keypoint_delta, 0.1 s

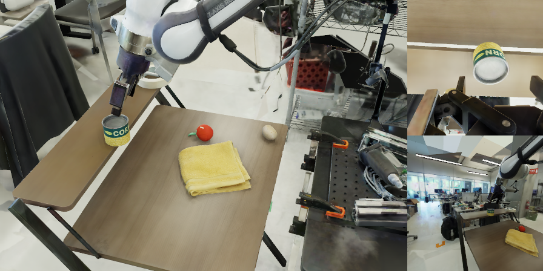R -194 576 911, -30 95 6, -20 0 -98, 89. Camera 812, 0 59 81, 100 0 0

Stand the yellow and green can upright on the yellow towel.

R484536504500500500500501500
